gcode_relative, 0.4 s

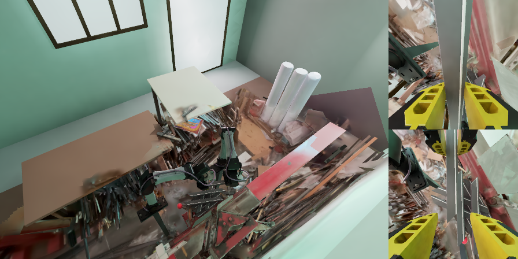R 106 71 170, 21 45 -87, 90 -43 0, 57. L 169 213 129, 0 0 -100, 91 -42 0, 27. Camera 496 -287 1349, -54 36 -76, 55 83 0

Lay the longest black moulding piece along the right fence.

T1 G91 G1 X4.7 Y18.9 Z-26.7 A0.0 B0.0 C0.0 S56.5
T2 G91 G1 X0.0 Y0.0 Z0.0 A0.0 B0.0 C0.0 S0.0
